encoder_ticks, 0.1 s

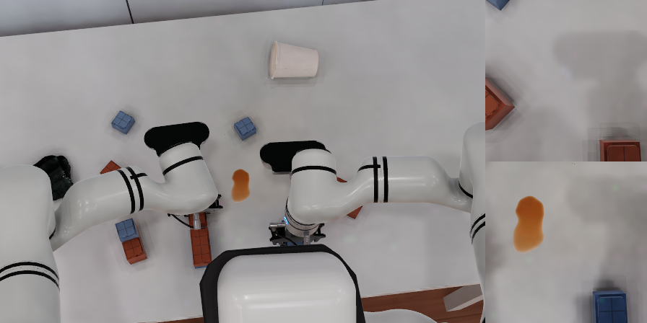R joints 56 103 -146 -91 -123 -81 265, 247 -83 53, 0 0 -100, -5 -100 0, 31. L joints -63 -105 149 72 124 68 -255, 329 79 34, 14 0 -99, 0 -100 0, 31. Camera -11 40 1162, 35 -5 -94, -13 -99 0
2690,3218,391,1015,654,1122,5068,31,1331,856,3739,2873,3455,2822,-848,31

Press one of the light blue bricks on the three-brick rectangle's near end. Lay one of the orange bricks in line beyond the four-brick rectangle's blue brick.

2686,3223,384,1024,649,1129,5066,18,1336,848,3745,2863,3460,2812,-846,18
